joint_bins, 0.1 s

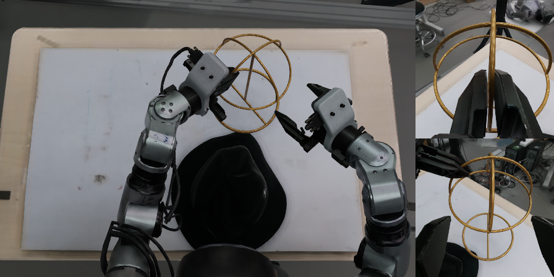R joints -50 -39 -8 -18 31 69 37, 371 -107 336, 68 62 -39, 67 -74 -1, 70. L joints -68 14 -4 11 -2 58 -38, 431 3 305, 64 -67 -39, -73 -69 -1, 6. Camera 105 33 1074, 25 1 -97, 5 -100 0

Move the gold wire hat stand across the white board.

128 128 128 128 128 128 128 218 128 128 128 128 128 128 128 0
